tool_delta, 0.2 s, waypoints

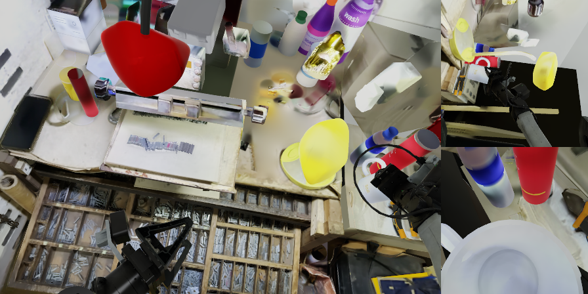R 541 652 287, 30 73 62, 79 17 -59, 80. L 4 497 101, 73 8 68, -2 -99 14, 98. Camera 732, 12 87 48, 99 -13 0

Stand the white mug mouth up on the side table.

R504512526496502490490 L500500500500500500500
